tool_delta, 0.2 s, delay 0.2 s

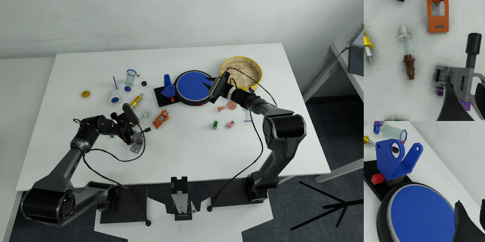R 103 755 591, -67 29 68, 47 -54 70, 20. L -220 789 372, 29 89 34, 55 14 -83, 25. Camera 924, -1 89 46, 100 1 0

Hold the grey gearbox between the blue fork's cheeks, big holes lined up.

R500500500500500500501 L492507495503507512501
